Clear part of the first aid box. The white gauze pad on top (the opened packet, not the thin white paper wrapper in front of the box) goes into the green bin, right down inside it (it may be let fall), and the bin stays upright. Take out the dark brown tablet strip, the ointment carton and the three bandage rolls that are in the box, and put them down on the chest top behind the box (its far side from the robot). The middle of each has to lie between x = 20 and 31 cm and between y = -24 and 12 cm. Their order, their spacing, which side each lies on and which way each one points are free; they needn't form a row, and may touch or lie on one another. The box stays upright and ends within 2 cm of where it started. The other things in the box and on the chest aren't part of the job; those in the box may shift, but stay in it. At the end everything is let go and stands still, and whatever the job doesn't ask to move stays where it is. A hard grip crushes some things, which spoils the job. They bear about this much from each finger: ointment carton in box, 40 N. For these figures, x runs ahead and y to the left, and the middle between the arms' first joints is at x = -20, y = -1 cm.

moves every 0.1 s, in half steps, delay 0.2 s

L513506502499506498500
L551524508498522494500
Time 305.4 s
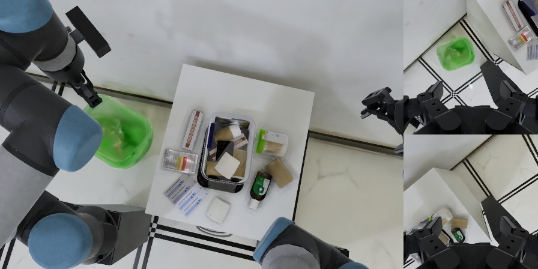C579 R591672289498600498565500424085 L440674312498600496563498422085

L604550513495546487500
L654576506493568481500
L691596489491584475500
L709608461490594472500
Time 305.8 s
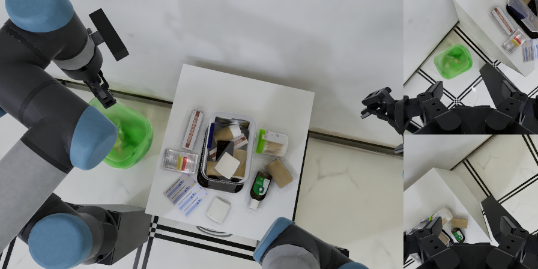C579 R591672289498600498565500424085 L456680314505600494543493410085

L710614435489600470500
L695612409491600469500
L671604394492594471500
L635590389493582475500
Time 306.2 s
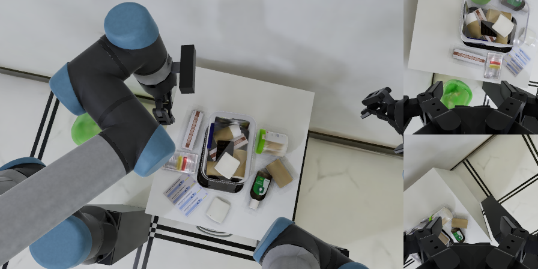C579 R591672289498600498565500424085 L489697307516598484490486402085

L596570405493564481500
L554546435495540487500
L521524469496518495500
L500512489
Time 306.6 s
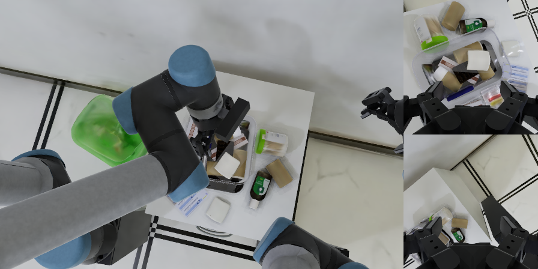C579 R591672289498600498565500424085 L513711289520594472443488419085

L496508495
L497506497
L497504497
L495506498
